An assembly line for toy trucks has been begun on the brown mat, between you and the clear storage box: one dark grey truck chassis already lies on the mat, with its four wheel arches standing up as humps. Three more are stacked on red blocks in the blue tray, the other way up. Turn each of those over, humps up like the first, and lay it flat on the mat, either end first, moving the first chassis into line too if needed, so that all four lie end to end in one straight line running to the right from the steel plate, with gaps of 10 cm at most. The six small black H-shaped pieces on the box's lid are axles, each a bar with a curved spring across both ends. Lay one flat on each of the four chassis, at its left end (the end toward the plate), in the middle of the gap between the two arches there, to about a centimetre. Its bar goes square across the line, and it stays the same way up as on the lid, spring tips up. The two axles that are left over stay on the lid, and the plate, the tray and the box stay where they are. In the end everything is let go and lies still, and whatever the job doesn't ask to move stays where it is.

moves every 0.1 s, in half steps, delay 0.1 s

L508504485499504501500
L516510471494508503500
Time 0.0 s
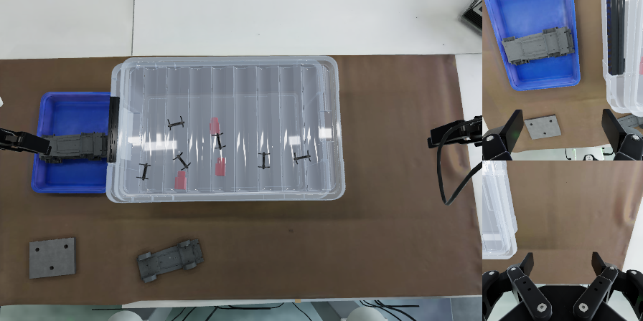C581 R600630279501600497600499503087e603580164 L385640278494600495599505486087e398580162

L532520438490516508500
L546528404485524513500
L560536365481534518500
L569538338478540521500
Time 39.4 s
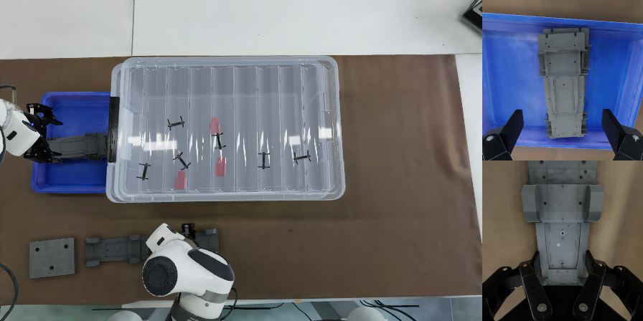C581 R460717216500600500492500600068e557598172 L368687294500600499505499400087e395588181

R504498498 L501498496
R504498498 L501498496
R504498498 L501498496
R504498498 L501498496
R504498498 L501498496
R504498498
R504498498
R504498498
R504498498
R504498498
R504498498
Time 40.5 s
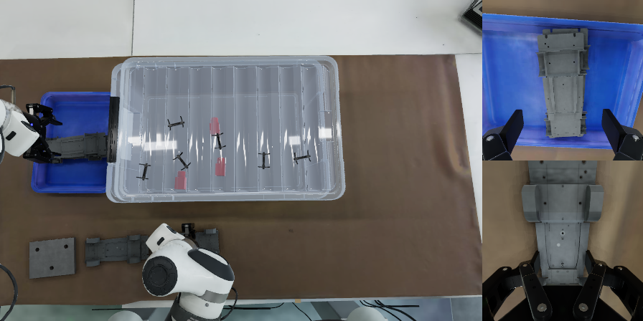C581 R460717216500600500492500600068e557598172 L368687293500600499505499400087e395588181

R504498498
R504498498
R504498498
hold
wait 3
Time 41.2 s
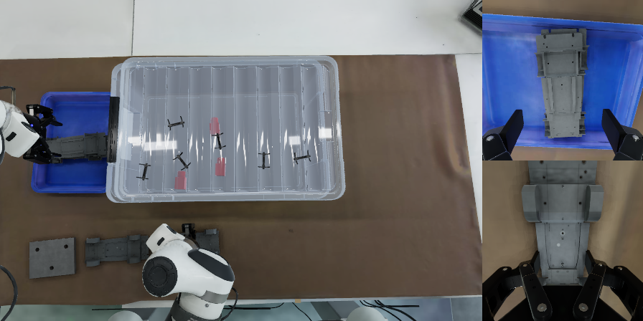C581 R460717216500600500492500600068e557598172 L368687293500600499505499400087e395588181

hold
hold
hold
R499500501500498500520 L500518503501498501500
R499500501500498500519 L501534501
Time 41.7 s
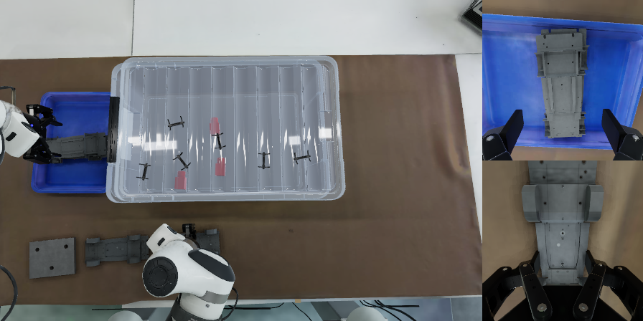C581 R461717216500600500492500600068e557598172 L368687293500600499505499400087e395588181

R499484501500500500519 L501562499501494501500
R497466500500500500513 L504586498500494500500
R499426499 L504592501500492500500
R497394500 L503592506500494500500
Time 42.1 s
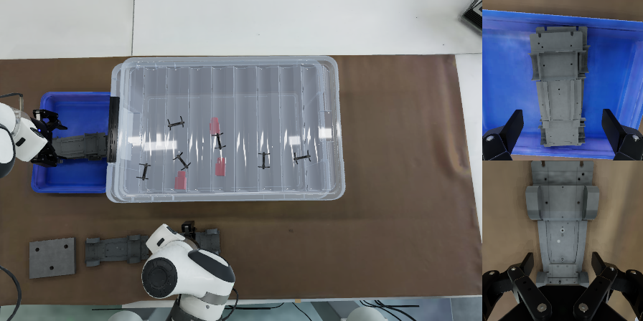C581 R461714216501600500492500600087e559596170 L368696291500600500506500400087e395588182

R496366499 L502574513
R494352497 L501558514
R493378496 L502540515
R490410496 L502528515500494497500
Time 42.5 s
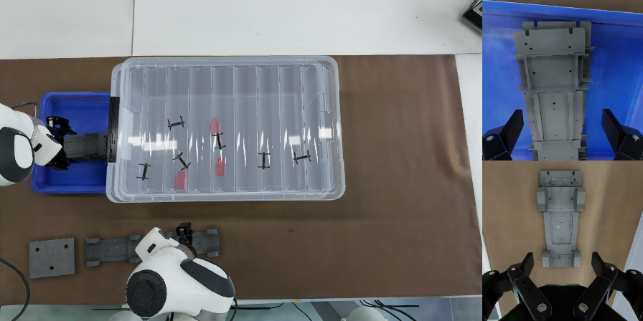C581 R462690217501600502493498600087e565591167 L368705291499600499506500400087e395590184

R487456494 L502520515500494497500
R484490494494498503500 L502516515500494497500
R484506494493498502500 L502514515500494497500
R484510494493498502500 L502514515500494497500
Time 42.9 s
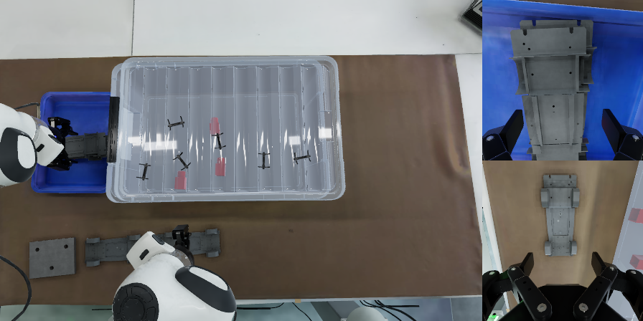C581 R462686217501600503493497600087e567590165 L368705290499600499507499400087e395590185

R483510495493498502500 L502514515
R483510495494498503500 L501512517
R484508497494498503500 L501508517
R484506499 L499504516
